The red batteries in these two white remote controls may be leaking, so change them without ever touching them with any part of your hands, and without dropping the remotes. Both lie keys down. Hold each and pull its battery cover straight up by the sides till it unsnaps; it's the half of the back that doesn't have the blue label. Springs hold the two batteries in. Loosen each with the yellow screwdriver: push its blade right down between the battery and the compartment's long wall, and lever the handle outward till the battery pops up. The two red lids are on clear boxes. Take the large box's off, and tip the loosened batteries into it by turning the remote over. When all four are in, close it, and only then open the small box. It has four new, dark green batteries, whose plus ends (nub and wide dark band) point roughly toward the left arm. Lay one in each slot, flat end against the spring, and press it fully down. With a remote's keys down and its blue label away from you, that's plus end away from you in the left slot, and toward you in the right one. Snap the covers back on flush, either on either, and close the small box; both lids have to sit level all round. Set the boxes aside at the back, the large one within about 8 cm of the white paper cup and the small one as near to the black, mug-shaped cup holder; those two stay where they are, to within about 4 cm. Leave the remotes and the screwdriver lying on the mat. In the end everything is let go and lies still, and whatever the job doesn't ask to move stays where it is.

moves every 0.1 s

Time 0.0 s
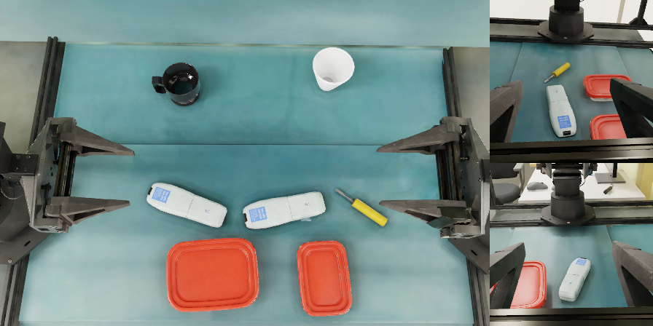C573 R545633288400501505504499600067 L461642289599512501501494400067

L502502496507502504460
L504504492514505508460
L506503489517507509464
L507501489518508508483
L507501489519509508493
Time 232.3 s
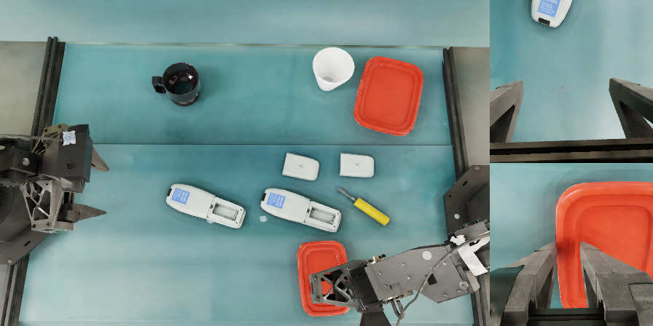C573 R545697254499600497400499493017 L444668291546589502503501400066

R504504504501500499492
R504503503500500499492
R503503502500500499494
R502502502
R501502502
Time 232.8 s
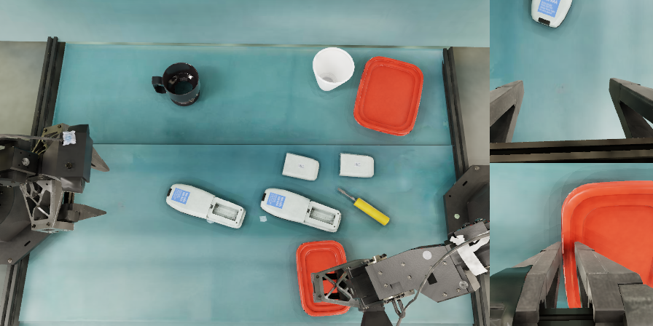C573 R546698254500600497400500493009 L444668291546589502503501400066

hold
hold
hold
R500500501500500500491
R500500501500500500491
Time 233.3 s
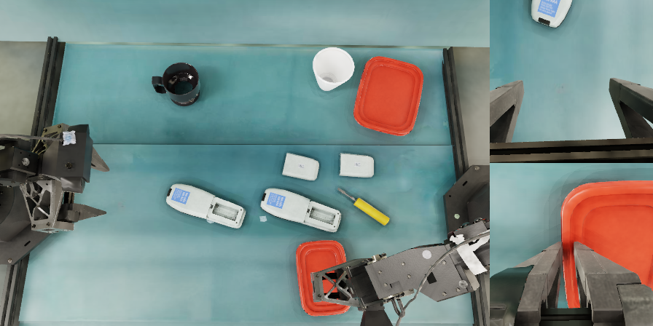C573 R546698255500600497400500493008 L444668291546589502503501400066

R501500500500500500493
R500499500500500500493
R500499500500500500493
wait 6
R499497500
R498495499
R497492498
R495488498
R493484497
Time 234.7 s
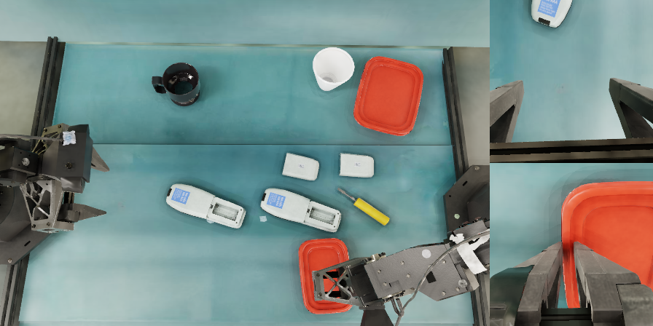C573 R547697255503600498400503493008 L444668291546589502503501400066

R491480496
R492481496499500503493
R493481496499500503493
R490485496499500503493
R487487496499500503493
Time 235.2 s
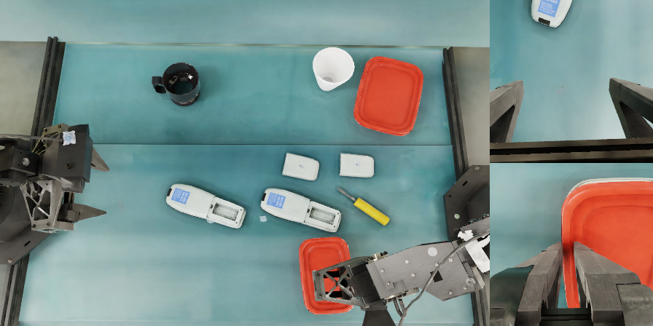C573 R546693255503600498400503493008 L444668291546589502503501400066

R486490496499500503493
R485493497499500503493
R485495497
R485497497
R486496497
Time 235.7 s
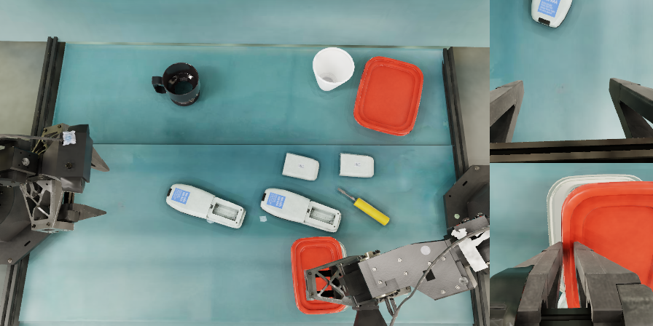C573 R543691255502600498400502493008 L444668291546589502503501400066

R490497497
R492497497
R494497496
R494497497
R494497497
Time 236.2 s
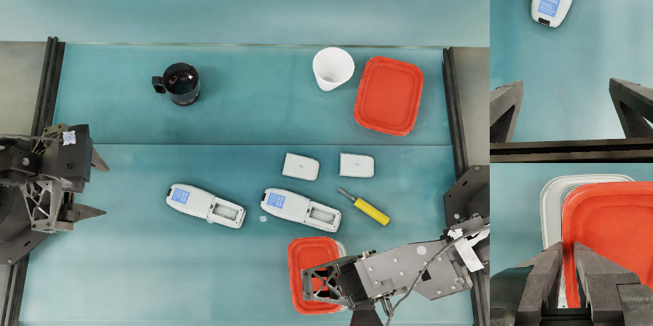C573 R541691255501600497400501493008 L444668291546589502503501400066

R495498497
R497499497
R499499498
hold
hold
R485498498500500501493
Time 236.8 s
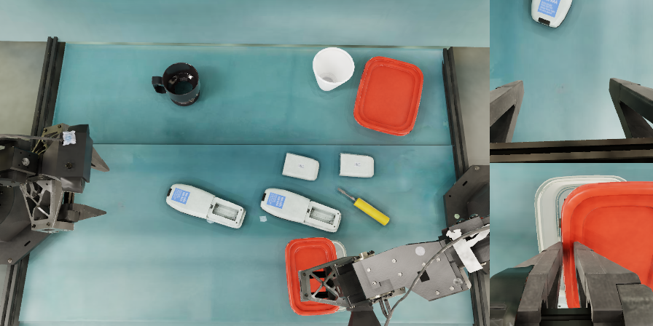C573 R540691255500600497400500493008 L444668291546589502503501400066

R470496496500501502493
R462496496500502502493
R460499498500502502493
R458503500500502503493
R458505499500502503493
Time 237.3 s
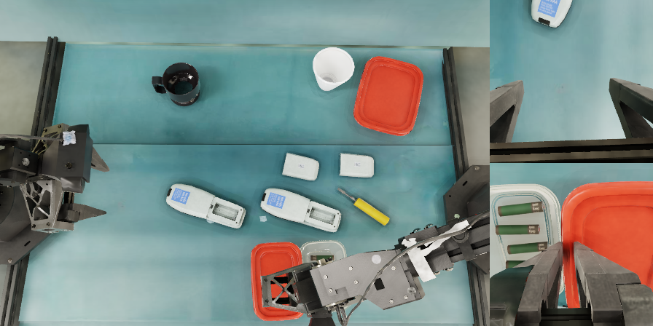C573 R523691252497600497400496495008 L444668291546589502503501400066

R473503500
R484511500501501500493
R489517500501500498493
R490520500
R492516501501501499493
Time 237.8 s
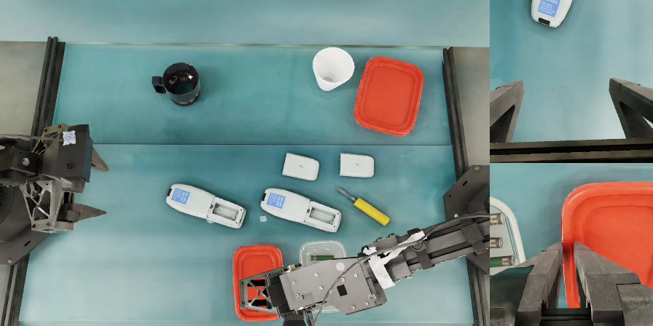C573 R517698252498600499400498495008 L444668291546589502503501400066

R492512501
R493510501500501499493
R494506501
R497504502
R498504501
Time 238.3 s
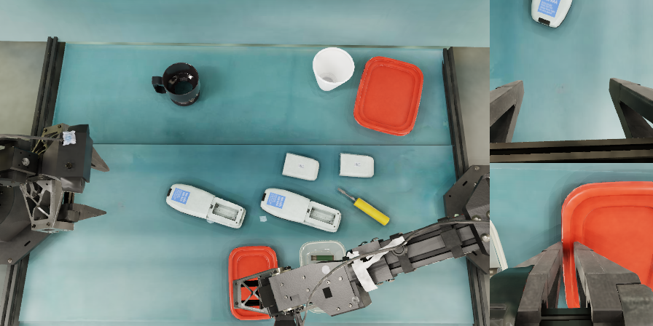C573 R515702252500600499400500495008 L444668291546589502503501400066

R499505501
R500504501
R500504501
R501504502
R501503502
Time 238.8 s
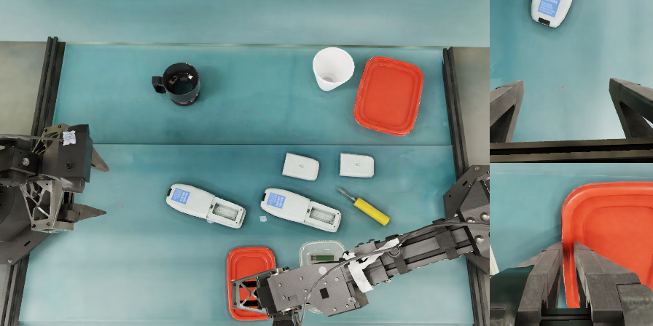C573 R514704252499600499400499495008 L444668291546589502503501400066

R502501502
R503502503
R502500502
R503501502
R503501502
R503501503
R501500502
R502500502
